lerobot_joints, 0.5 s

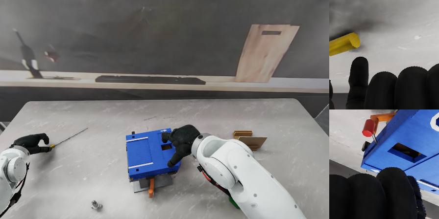R joints -81 -62 59 -114 -69 -4 40, 432 -43 166, -11 46 -88, -97 -22 0, 71, tips -26 -104 192, -9 -198 204, 2 -129 114, 45 -151 89, 21 -128 75. L joints 73 -53 -83 -48 55 -3 0, 548 521 22, 38 -39 -84, 72 69 0, 32, tips -26 139 206, -25 172 194, -16 130 115, -2 131 104, 11 127 98. Camera 86 -10 711, 72 0 -70, 1 -100 1
{"right_j1.pos": -80.8, "right_j2.pos": -62.4, "right_j3.pos": 59.4, "right_j4.pos": -114.2, "right_j5.pos": -69.3, "right_j6.pos": -3.5, "right_j7.pos": 39.7, "right_grip.pos": 73, "right_thumb_x.pos": -26.3, "right_thumb_y.pos": -104.5, "right_thumb_z.pos": 192.3, "right_index_x.pos": -9.4, "right_index_y.pos": -198.2, "right_index_z.pos": 204.5, "right_middle_x.pos": 2.0, "right_middle_y.pos": -129.4, "right_middle_z.pos": 113.8, "right_ring_x.pos": 44.7, "right_ring_y.pos": -150.8, "right_ring_z.pos": 88.9, "right_little_x.pos": 21.0, "right_little_y.pos": -127.6, "right_little_z.pos": 74.9, "left_j1.pos": 73.1, "left_j2.pos": -52.7, "left_j3.pos": -82.8, "left_j4.pos": -48.4, "left_j5.pos": 54.7, "left_j6.pos": -3.0, "left_j7.pos": 0.1, "left_grip.pos": 33, "left_thumb_x.pos": -26.5, "left_thumb_y.pos": 139.2, "left_thumb_z.pos": 205.6, "left_index_x.pos": -25.1, "left_index_y.pos": 171.8, "left_index_z.pos": 193.6, "left_middle_x.pos": -16.1, "left_middle_y.pos": 130.4, "left_middle_z.pos": 115.4, "left_ring_x.pos": -2.1, "left_ring_y.pos": 131.3, "left_ring_z.pos": 104.1, "left_little_x.pos": 11.4, "left_little_y.pos": 127.2, "left_little_z.pos": 97.5}

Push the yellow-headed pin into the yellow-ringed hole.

{"right_j1.pos": -80.8, "right_j2.pos": -62.4, "right_j3.pos": 59.4, "right_j4.pos": -114.2, "right_j5.pos": -69.3, "right_j6.pos": -3.5, "right_j7.pos": 39.7, "right_grip.pos": 75, "right_thumb_x.pos": -26.0, "right_thumb_y.pos": -104.6, "right_thumb_z.pos": 192.3, "right_index_x.pos": -9.1, "right_index_y.pos": -197.9, "right_index_z.pos": 204.4, "right_middle_x.pos": 2.0, "right_middle_y.pos": -129.4, "right_middle_z.pos": 113.9, "right_ring_x.pos": 44.7, "right_ring_y.pos": -150.8, "right_ring_z.pos": 88.9, "right_little_x.pos": 21.0, "right_little_y.pos": -127.6, "right_little_z.pos": 74.8, "left_j1.pos": 71.7, "left_j2.pos": -53.4, "left_j3.pos": -82.0, "left_j4.pos": -45.4, "left_j5.pos": 55.3, "left_j6.pos": -3.9, "left_j7.pos": 1.7, "left_grip.pos": 36, "left_thumb_x.pos": -25.9, "left_thumb_y.pos": 139.6, "left_thumb_z.pos": 205.4, "left_index_x.pos": -24.7, "left_index_y.pos": 171.4, "left_index_z.pos": 193.4, "left_middle_x.pos": -16.1, "left_middle_y.pos": 130.4, "left_middle_z.pos": 115.4, "left_ring_x.pos": -2.1, "left_ring_y.pos": 131.3, "left_ring_z.pos": 104.1, "left_little_x.pos": 11.4, "left_little_y.pos": 127.2, "left_little_z.pos": 97.4}
